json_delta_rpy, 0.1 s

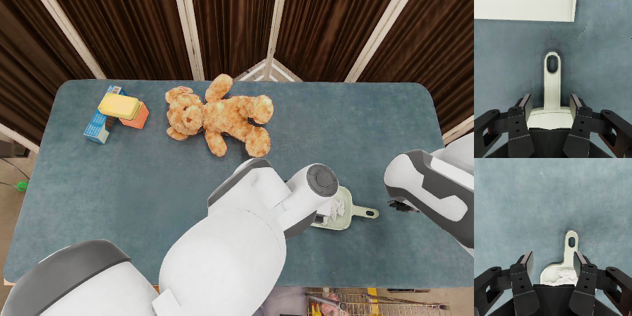R 445 -419 135, 1 3 -100, -99 11 -1, 52. L 398 -121 31, 1 11 -99, -99 11 0, 48. Camera 228 -1 863, 37 2 -93, 7 -100 0

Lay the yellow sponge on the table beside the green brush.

{"left": {"grip": 0.56}}
